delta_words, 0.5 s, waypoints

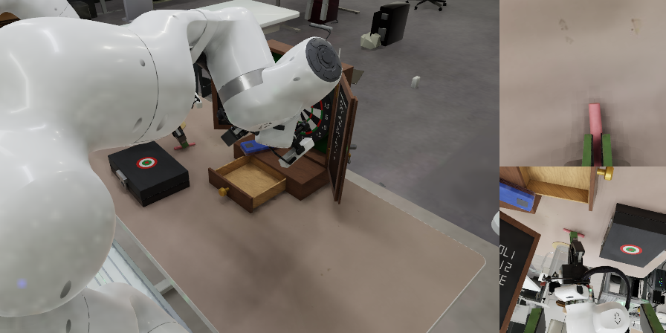R -21 433 756, -37 69 63, -68 26 -69, 72. L -221 705 1126, 30 94 15, 45 0 -90, 9. Camera 720, 0 58 82, 100 0 0

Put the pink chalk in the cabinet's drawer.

R right 0 tipaway 0 open 1 L right 5 up 44 near 11 ccw 1 close 9
